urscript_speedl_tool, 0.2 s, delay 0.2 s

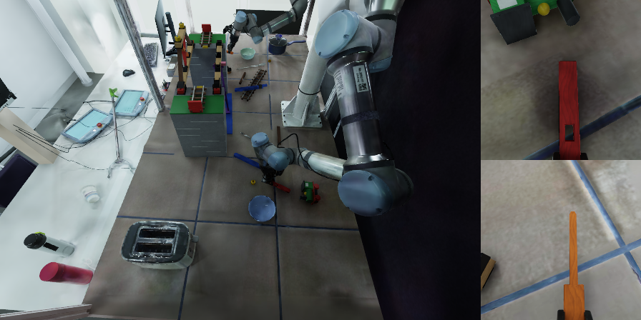R -83 942 1807, -31 94 15, 44 0 90, 20. L 181 984 538, 28 94 -17, -50 0 -87, 20. Camera 1019, 1 82 57, 100 -1 0

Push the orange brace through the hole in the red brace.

speedl(in_tool([0.000, 0.000, 0.000, 0.00, 0.00, 0.00]), a=5) # right
rq_move(254) # right
speedl(in_tool([0.018, 0.001, -0.051, 0.00, 0.00, 0.00]), a=5) # left
rq_move(255) # left
